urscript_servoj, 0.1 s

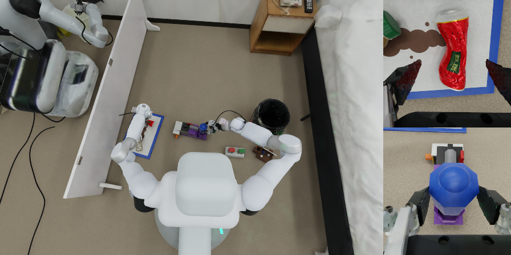R joints 9 46 -80 81 52 1 -26, 474 -49 199, 15 71 -69, 98 -20 0, 58. L joints 18 -55 16 -50 -130 6 -65, 549 423 86, 12 16 -98, 96 -26 7, 87. Camera 29 30 1491, 32 1 -95, 5 -100 0
servoj([0.1655, 0.7986, -1.4042, 1.4056, 0.9123, 0.0203, -0.4535]) # right
rq_move(108) # right
servoj([0.3224, -0.9674, 0.2797, -0.8710, -2.2629, 0.0991, -1.1297]) # left
rq_move(35) # left

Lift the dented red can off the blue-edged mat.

rq_move(210) # right
servoj([0.3015, -1.0197, 0.2964, -0.7325, -2.2409, 0.1332, -1.0543]) # left
rq_move(34) # left
